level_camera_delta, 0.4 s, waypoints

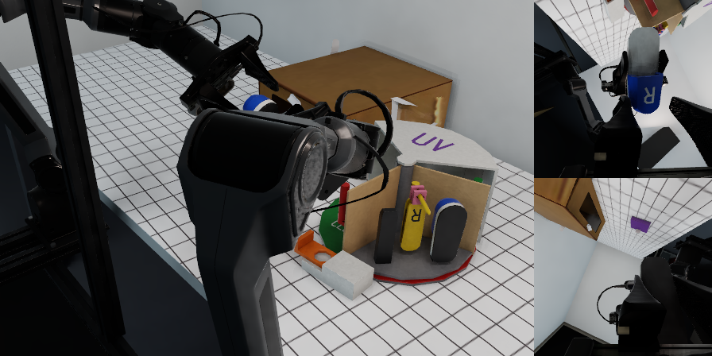R 0 390 746, -45 34 83, -73 39 -56, 43. L -18 330 740, 72 32 -61, 68 -46 57, 60. Camera 626, 0 53 85, 100 0 0

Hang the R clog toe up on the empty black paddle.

R500500500500500500457 L477500525501500504501
